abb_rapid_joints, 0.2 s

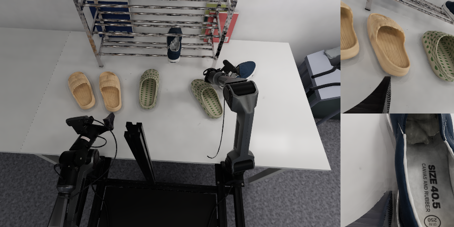R joints 13 124 -75 -64 47 113, 465 -329 30, 41 -57 -71, -79 -61 3, 95. L joints 1 1 -1 -19 27 -3, 167 266 139, 91 -15 -38, 0 -93 36, 100. Camera -200 -24 892, 47 0 -88, 4 -100 2
T_ROB_R: MoveAbsJ [13.2,123.8,-75.1,-64.2,47.4,112.8], vmax, fine, tool0;
T_ROB_R: g_MoveTo 95.1;
T_ROB_L: MoveAbsJ [0.5,0.8,-0.6,-18.6,27.3,-3.5], vmax, fine, tool0;
T_ROB_L: g_MoveTo 99.8;

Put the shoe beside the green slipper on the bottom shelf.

T_ROB_R: MoveAbsJ [13.2,123.7,-75.7,-63.8,46.7,112.2], vmax, fine, tool0;
T_ROB_R: g_MoveTo 96.2;
